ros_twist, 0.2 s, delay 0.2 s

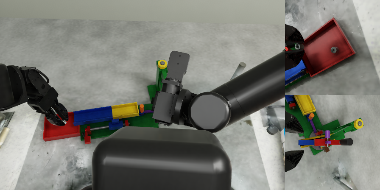R 380 -52 225, 52 -11 -85, -24 -97 -2, 36. L 391 335 87, -9 -24 -97, 95 -30 -1, 14. Camera -20 18 833, 59 2 -81, 4 -100 0

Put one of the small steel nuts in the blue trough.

right_twist: {linear: {x: 0.000, y: 0.000, z: 0.000}, angular: {x: 0.00, y: 0.00, z: 0.00}}
right_gripper: {position: 0.037}
left_twist: {linear: {x: -0.004, y: 0.002, z: -0.007}, angular: {x: 0.00, y: 0.00, z: 0.00}}
left_gripper: {position: 0.003}
